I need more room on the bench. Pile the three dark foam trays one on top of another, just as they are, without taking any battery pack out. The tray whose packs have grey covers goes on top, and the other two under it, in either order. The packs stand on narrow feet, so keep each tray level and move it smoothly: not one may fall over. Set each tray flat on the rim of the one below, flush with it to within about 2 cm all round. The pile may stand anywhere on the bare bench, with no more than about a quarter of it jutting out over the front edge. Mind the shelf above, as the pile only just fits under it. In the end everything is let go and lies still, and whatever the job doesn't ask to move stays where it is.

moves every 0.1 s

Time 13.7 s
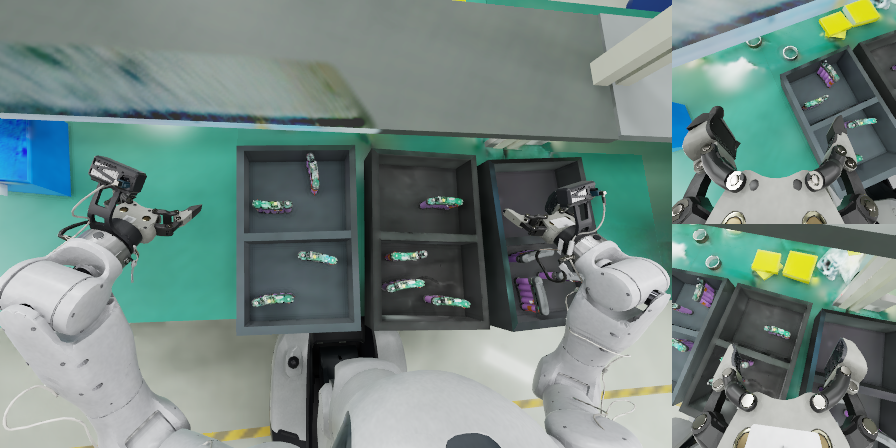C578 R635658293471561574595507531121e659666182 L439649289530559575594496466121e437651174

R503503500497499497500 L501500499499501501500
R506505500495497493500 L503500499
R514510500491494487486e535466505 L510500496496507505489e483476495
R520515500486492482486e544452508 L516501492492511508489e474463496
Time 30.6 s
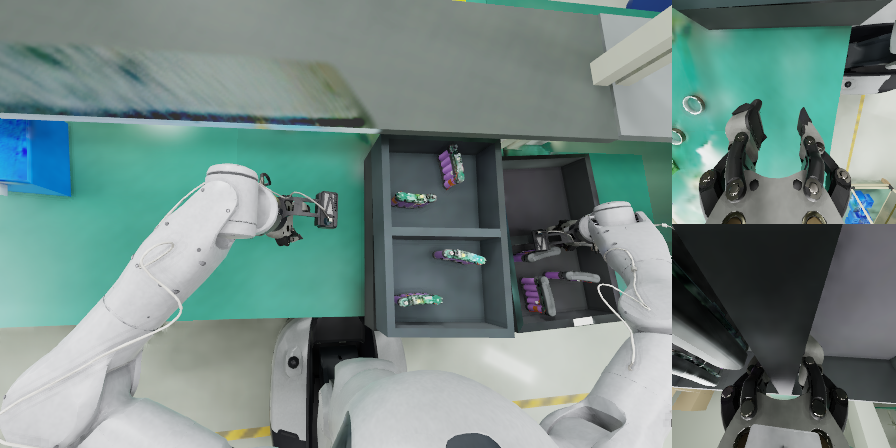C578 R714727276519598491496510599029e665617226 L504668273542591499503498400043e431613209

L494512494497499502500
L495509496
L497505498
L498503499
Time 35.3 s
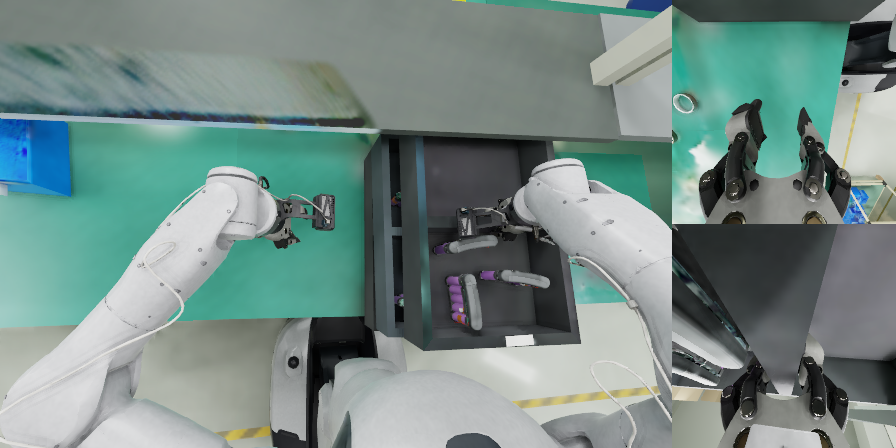C578 R622672277518598489503511599029e605556221 L502670272540592497503496400043e431613208

R499501498
R499500498
R499500498
R499501498
hold
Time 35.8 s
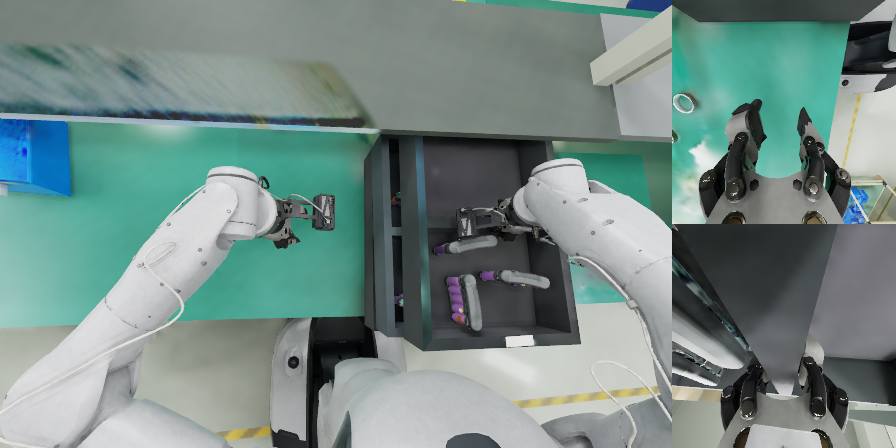C578 R621672276518598488503512599029e604556221 L502670272540592497503496400043e431613208

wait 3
R499500499
R497500499
R490500499
R483500499e500499499
R478500499e502499499
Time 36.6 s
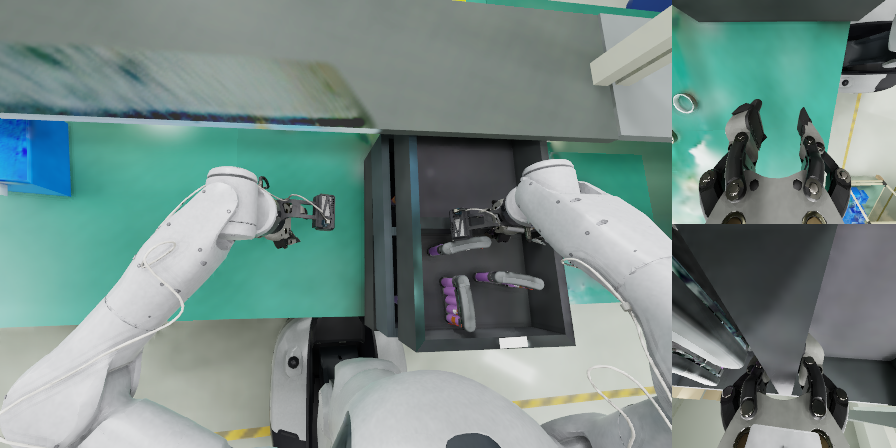C578 R617672275518598487503512599029e603556221 L502670272540592497503496400043e431613208

R476500500
R481501501
R488501502501500500490e505500501
R495503503e515500503
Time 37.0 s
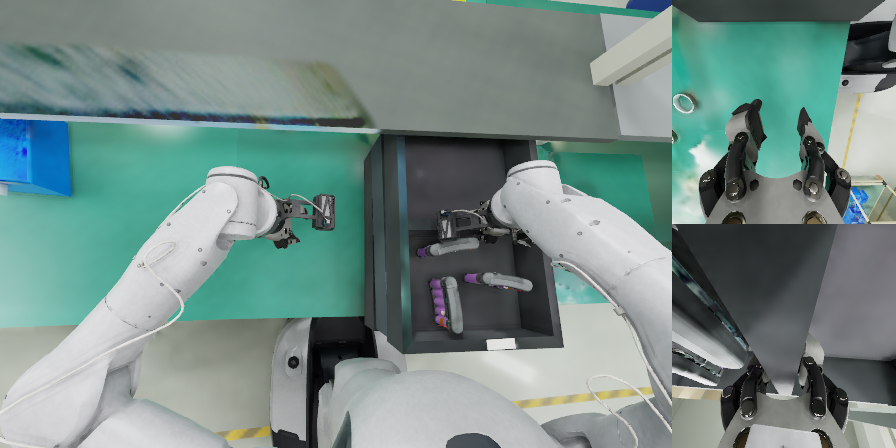C578 R611673275518598488503512599029e603556221 L502670272540592497503496400043e431613208

R496505502
R497506501
R499506501501501501490
R499505501e513501503
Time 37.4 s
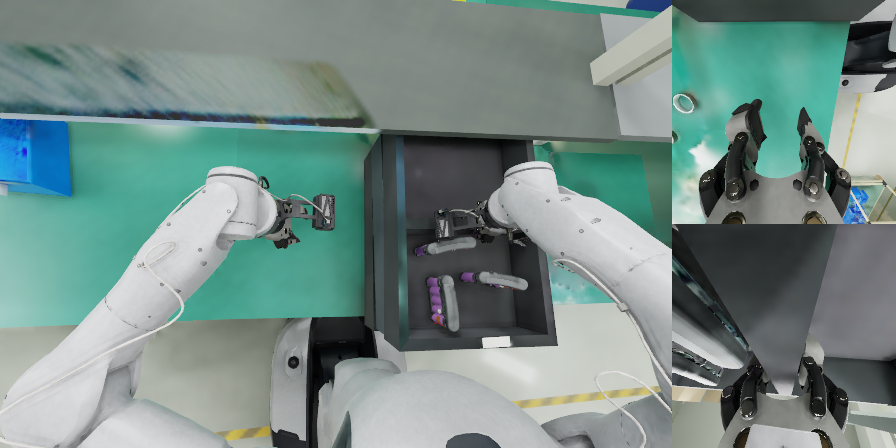C578 R610675276517598488504511599029e606557223 L502670272540592497503496400043e431613208

R499503500e515501503
R499503499501500501515
R499503501503499500515
R499501501503499500513
